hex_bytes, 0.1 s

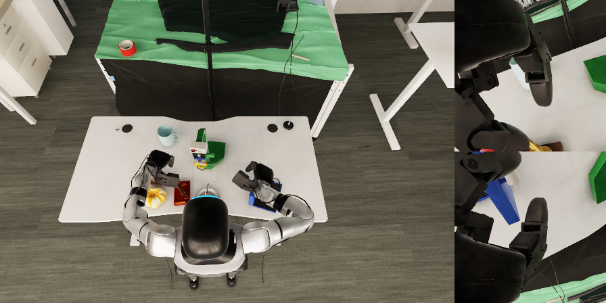R 86 1009 469, -45 86 22, 11 -19 98, 37, tips 2 59 132, 0 105 127, -44 44 62. L -270 1039 516, -8 99 10, -52 4 -85, 34, tips 15 -59 131, 15 -99 133, -33 -36 59. Camera 1157, 0 86 50, 100 0 0

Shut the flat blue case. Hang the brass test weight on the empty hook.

7EE7F680F8207B08469128008008008008008008008008007E980E8167F87BA81D94E800800800800800800800800800
